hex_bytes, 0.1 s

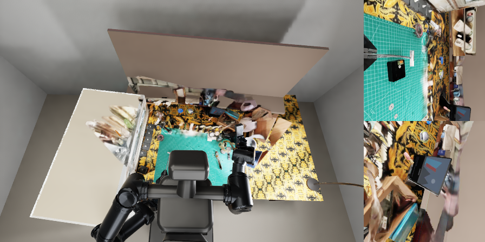R 357 1248 497, -22 58 78, 97 2 25, 107. L -101 1313 199, 17 39 90, 98 0 -19, 2. Camera 1405, 1 91 41, 100 -1 0

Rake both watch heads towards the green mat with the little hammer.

800800800800800800000809801805800800800FFF
